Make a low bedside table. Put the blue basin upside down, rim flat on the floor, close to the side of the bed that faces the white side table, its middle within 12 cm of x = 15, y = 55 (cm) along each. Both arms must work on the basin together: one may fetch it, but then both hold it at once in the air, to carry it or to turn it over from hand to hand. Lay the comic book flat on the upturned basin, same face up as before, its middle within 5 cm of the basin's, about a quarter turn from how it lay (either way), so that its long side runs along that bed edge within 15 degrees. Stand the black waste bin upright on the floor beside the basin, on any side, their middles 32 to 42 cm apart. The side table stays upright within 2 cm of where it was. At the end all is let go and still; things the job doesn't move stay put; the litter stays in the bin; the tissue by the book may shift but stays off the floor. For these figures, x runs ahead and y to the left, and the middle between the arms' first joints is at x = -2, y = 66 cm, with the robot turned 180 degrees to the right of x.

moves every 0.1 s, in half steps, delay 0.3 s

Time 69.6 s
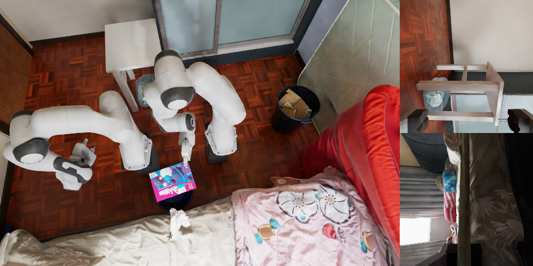C565 R483786335496516401501599516010e476658375 L333814382513505599501400505077e338692338

R480570493490514502490
R477576493490516502490
R483556492489512503490
R486560495489510503490
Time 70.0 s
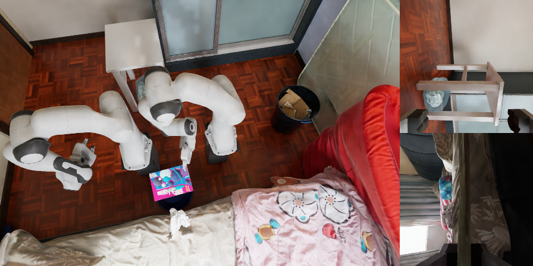C565 R480800335489516402503599516010e464674373 L333814382513505599501400505077e338692338

R487568496492510503490
R486578498492512503490
R487558496492510503490
R493562499492508503490
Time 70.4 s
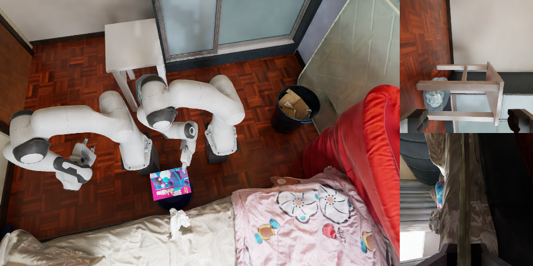C565 R479811335485516403503599516010e458687372 L333814382513505599501400505077e338692338

R496566502493508502490
R494574503494506503490
R493556499492506503490
R494562500492506503490
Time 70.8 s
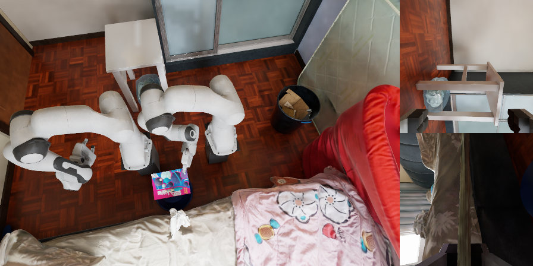C565 R479823337482518403504598517010e455699372 L333814382513505599501400505077e338692338

R496566502494506503490
R496576504494506503490
R494558500494506503490
R493564502494504503490
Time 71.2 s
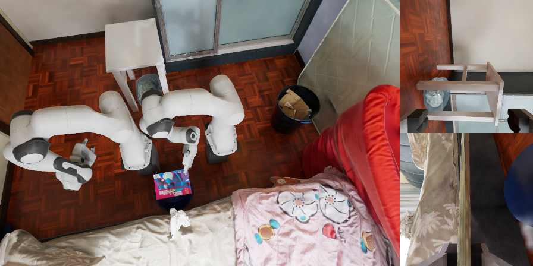C565 R480834339481519404505598519010e454711372 L333814382513505599501400505077e338692338

R493568502493504505490
R490564502493504505490
R489564501492504503490
R487558499492504503490
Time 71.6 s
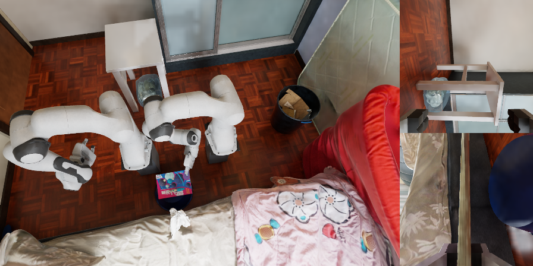C565 R481845340480521404505598520010e454721373 L333814382513505599501400505077e338692338

R484548497492504503490
R483534495492504503490e504544531
R481524494490504502490e503534530
R480518493490504502490
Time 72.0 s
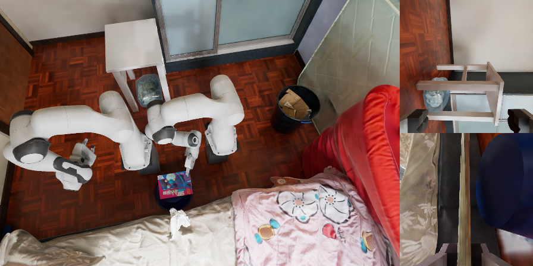C565 R482856342480521404505598521010e455731374 L333814382513505599501400505077e338692338

R483512492490504502490
R484510491490502502490
R487508491489502501490
R487508491489500501490
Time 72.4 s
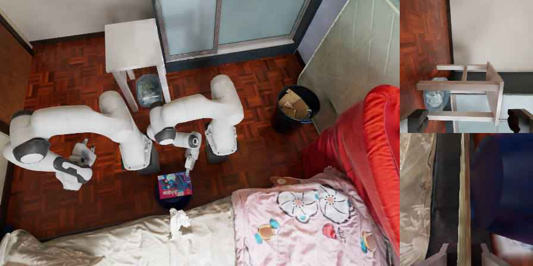C565 R481861342479520404504598520010e456737376 L333814382513505599501400505077e338692338

R485510492490500499490
R487508494490500499490
R488504495493500499490e500512527
R488502495493500499490e497508527
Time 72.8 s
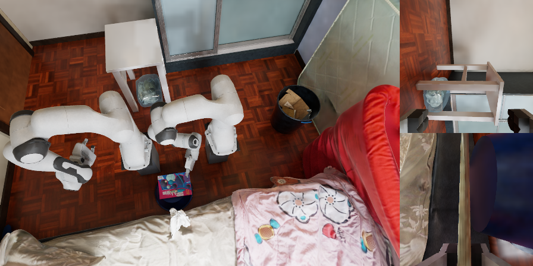C565 R480863342478519404503598519010e457740377 L333814382513505599501400505077e338692338

R490498496493500499490
R490498496493498499490
R490498496494498497490
R490498496
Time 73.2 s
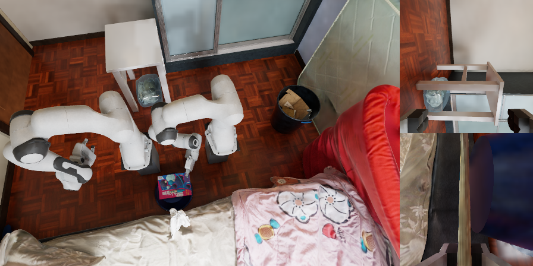C565 R480864342477518404503598518010e457741378 L333814382513505599501400505077e338692338

R493498496
R497498497
hold
hold
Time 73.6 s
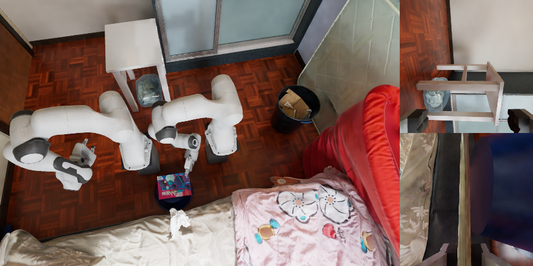C565 R479865342478516404503599516010e457741380 L333814382513505599501400505077e338692338

hold
hold
hold
hold
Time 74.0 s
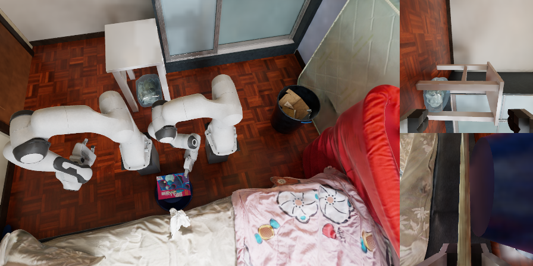C565 R479865342478516404504599515010e457742381 L333814382513505599501400505077e338692338

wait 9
R503500497499500501517
R501500496500500500517
R501502496500500500533
R497502497500500503517
R491502498500502503527
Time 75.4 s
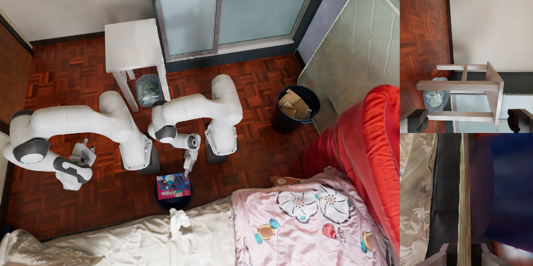C565 R479864341478515404504599515019e457742381 L333814382513505599501400505077e338692338

R489502498500502503516
R487504499500502503526
R487504499500502503516
R489504501500502503510e497502519
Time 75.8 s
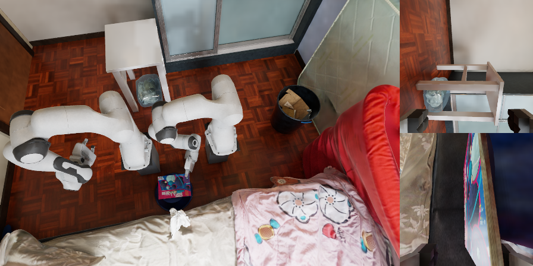C565 R480865340479515403505599515057e457742380 L333814382513505599501400505077e338692338

R490504505e497502521
R498504536
R502504566
R502504566
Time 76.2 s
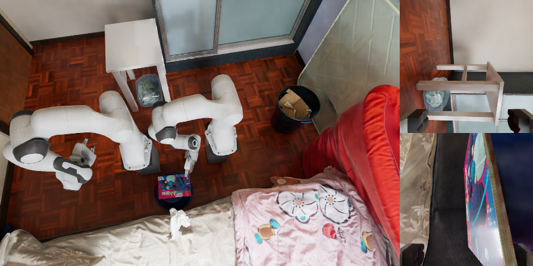C565 R480865340480515403504599514078e457742380 L333814382513505599501400505077e338692338

R494492581508504500500
R490480585513502498500
R491474567513500498500e481458536
R480452573522496493500e471416523
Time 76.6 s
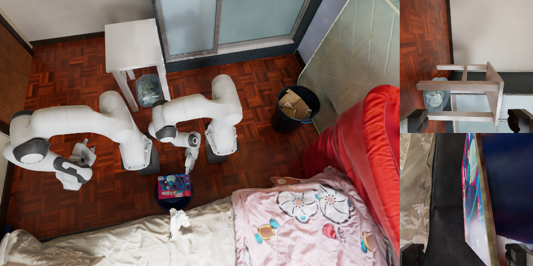C565 R481866346481517403505599516078e457742382 L333814382513505599501400505077e338692338

R469432580533494490500
R460410596543492482500
R457394604548494479500
R462382608550498478500
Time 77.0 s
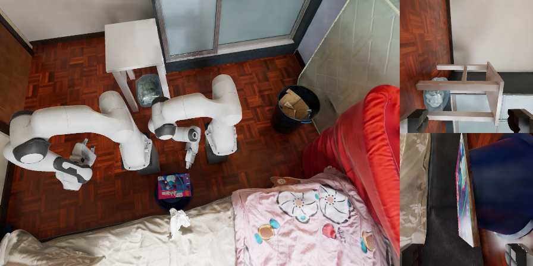C565 R482866357483524404507597523078e456739385 L333814382513505599501400505077e338692338

R472376609548502476500
R484374610547510475500
R492376614545516474500
R498376616545522474500
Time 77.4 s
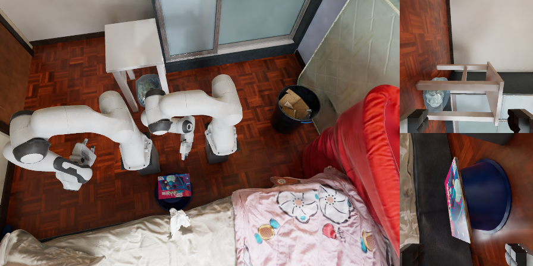C565 R475857373490546412515588544078e452722384 L333814382513505599501400505077e338693338

R499378618544524475500
R506380616541526475500
R512382616540526477500
R524388613537528477500
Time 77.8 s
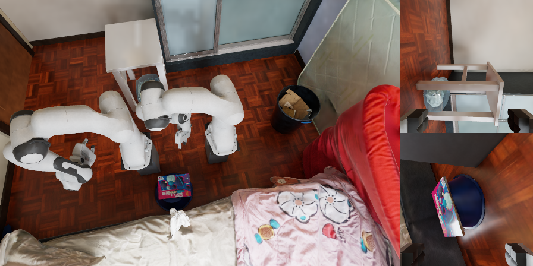C565 R473843391493567426530572562078e453702379 L333814382513505599501400505077e338693338

R534392612534530477500
R542406597529530480500
R545418584522528485500
R546428574519526488500e527432524
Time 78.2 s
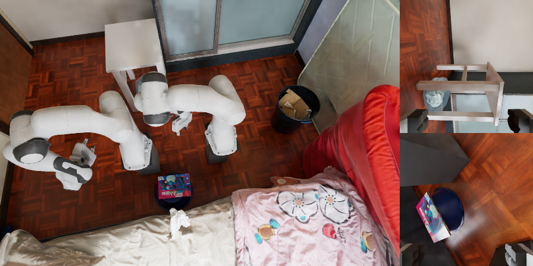C565 R473830411495582443545553572078e456688378 L333814382513505599501400505077e338693338

R538446548514520491500
R539450546511520491500
R544450547511520491500
R550446558512522489500
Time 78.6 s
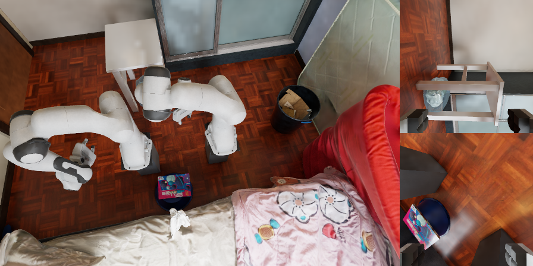C565 R478820426497589455558539572078e459681379 L333814382513505599501400505077e338693338

R542452546510520495500
R545450546510522495500
R548450549510524492500
R553448558511526491500
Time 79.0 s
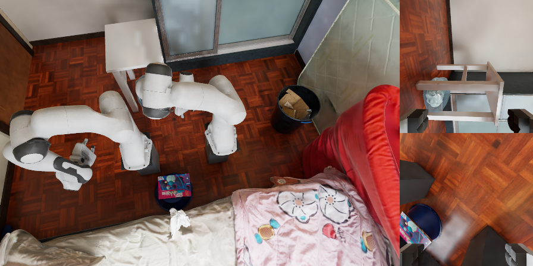C565 R483815435499592462565530570078e460678380 L333814382513505599501400505077e338693338

R543456544508522494500
R551458546508522497500
R559460545508524494500
R569458554510526492500
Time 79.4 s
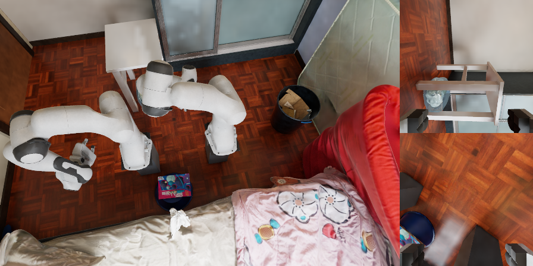C565 R488810445501595468572522566078e460677382 L333814382513505599501400505077e338693338

R557466538507522495500
R563470538505524494500
R571472537507526493500
R583470542508528491500
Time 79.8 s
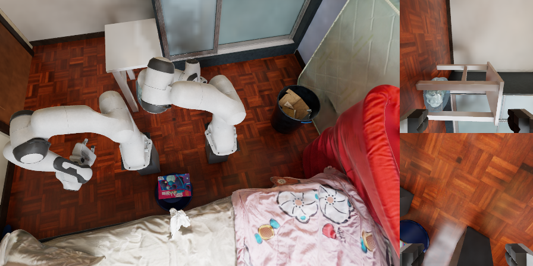C565 R494805453502596474578515561078e460676385 L333814382513505599501400505077e338693338

R596470546508528488500
R604474546508530488500
R610478542506530487500
R612482537505530488500
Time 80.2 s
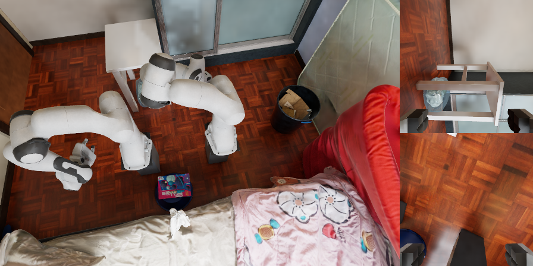C565 R501801461502597478584510553078e460675390 L333814382513505599501400505077e338693338

R615484531504530487500
R615486528502530489500
R592490518501524490500
R589492518500524492500
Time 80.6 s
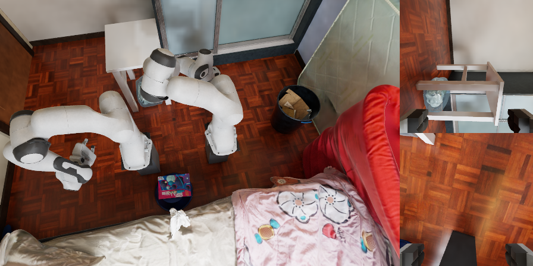C565 R514798468504598481591504542078e459677398 L333814382513505599501400505077e338693338

R590492519500524492500
R599492522501526490500
R586494515501522493500
R590494517501524493500
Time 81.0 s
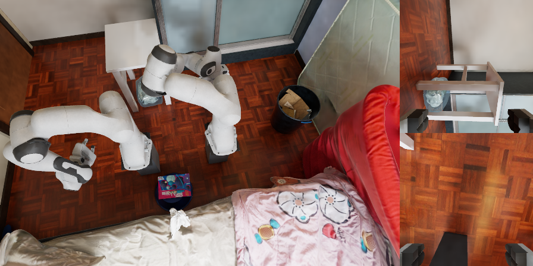C565 R526796472506598483595499532078e459680406 L333814382513505599501400505077e338693338

R594492518500526494500
R603490520501528493500
R586492515500524494500
R590494514500524494500
